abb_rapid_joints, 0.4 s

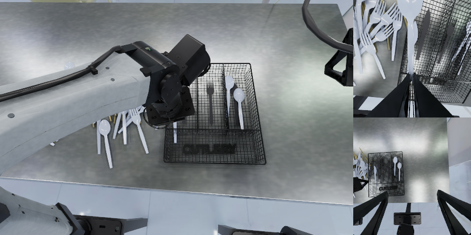R joints -13 76 98 -84 -7 -12, 271 -274 319, 49 1 -87, 1 -100 -1, 98. L joints -39 100 74 -53 -6 -54, 291 22 96, 22 -4 -98, 27 -96 10, 6. Camera 62 -25 560, 43 8 -90, 8 -100 -5
T_ROB_R: MoveAbsJ [-13.3,75.8,98.3,-83.9,-6.9,-12.0], vmax, fine, tool0;
T_ROB_R: g_MoveTo 98.1;
T_ROB_L: MoveAbsJ [-38.5,99.6,73.8,-53.1,-5.9,-54.0], vmax, fine, tool0;
T_ROB_L: g_MoveTo 6.4;

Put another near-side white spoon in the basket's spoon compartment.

T_ROB_R: g_MoveTo 98.2;
T_ROB_L: MoveAbsJ [-44.8,112.5,88.9,-56.3,-7.1,-55.6], vmax, fine, tool0;
T_ROB_L: g_MoveTo 1.1;
